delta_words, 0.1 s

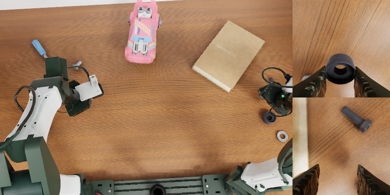R 424 839 304, -12 87 47, 75 39 -54, 58. L -232 813 274, 14 97 19, 45 11 -88, 44. Camera 886, -1 94 33, 100 1 0

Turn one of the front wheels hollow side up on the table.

R right 31 up 9 near 24 tipnear 5 ccw 3 tipright 7 close 1 L left 23 down 1 away 9 tipnear 4 cw 5 tipleft 6 close 11
